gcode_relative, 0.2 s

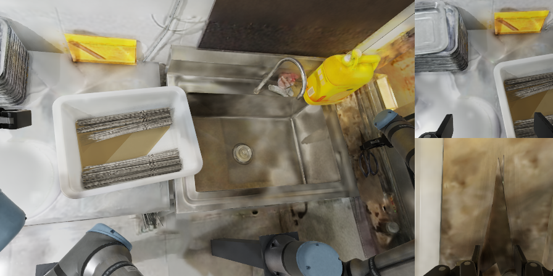R 399 -852 42, 0 0 -100, 8 -100 0, 39. L 375 424 416, 47 0 -88, -1 -100 -1, 88. Camera 146 196 955, 30 -30 -91, -10 -95 28

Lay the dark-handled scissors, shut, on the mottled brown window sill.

T1 G91 G1 X-0.7 Y0.7 Z-1.7 A0.0 B0.0 C0.0 S0.0
